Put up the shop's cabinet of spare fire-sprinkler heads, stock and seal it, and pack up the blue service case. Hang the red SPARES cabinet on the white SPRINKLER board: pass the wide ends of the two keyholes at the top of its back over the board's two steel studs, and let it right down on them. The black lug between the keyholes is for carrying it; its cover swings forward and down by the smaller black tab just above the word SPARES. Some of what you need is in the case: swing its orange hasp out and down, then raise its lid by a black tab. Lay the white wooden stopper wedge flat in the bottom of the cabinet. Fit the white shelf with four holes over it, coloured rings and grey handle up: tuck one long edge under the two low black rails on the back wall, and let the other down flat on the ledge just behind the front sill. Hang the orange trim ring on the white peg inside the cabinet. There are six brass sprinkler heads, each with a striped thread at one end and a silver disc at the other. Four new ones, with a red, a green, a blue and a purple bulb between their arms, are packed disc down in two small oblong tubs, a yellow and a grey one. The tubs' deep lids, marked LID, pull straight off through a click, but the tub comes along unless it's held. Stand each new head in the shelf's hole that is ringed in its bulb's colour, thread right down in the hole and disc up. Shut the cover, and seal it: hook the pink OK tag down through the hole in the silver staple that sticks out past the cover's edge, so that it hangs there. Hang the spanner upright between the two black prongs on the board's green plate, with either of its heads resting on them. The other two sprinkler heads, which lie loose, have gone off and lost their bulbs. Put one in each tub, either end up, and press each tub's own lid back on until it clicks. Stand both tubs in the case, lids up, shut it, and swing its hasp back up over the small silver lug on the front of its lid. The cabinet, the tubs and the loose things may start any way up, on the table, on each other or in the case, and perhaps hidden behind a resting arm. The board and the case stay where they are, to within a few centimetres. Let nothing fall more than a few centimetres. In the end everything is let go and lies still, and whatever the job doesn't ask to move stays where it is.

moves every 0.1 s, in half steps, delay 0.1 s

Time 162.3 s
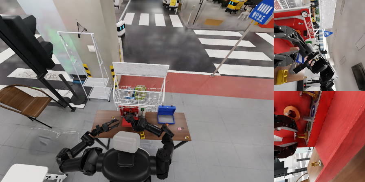C552 R467794394457555572416504446034e570752310 L455774359590492542543512410028e363743266

R501496504
R510486490
R517476476
R518474468
R516476468
R508486482
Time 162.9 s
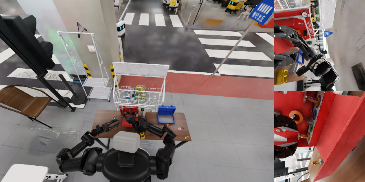C552 R470790389457555572416504446033e573751308 L455774359590492542543512410028e363743266

R503494495
hold
hold
R523488491487506499529
R544478485477512499529
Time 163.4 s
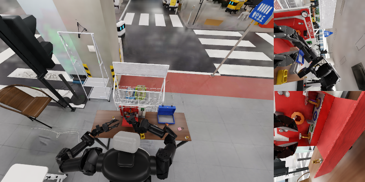C552 R471789387458557571415503447036e575750308 L455774359590492542543512410028e363743266

R570454485469520500523
R590446479459524498510
R600440481455528499500
R605444482455530499500
R608464477453530498500
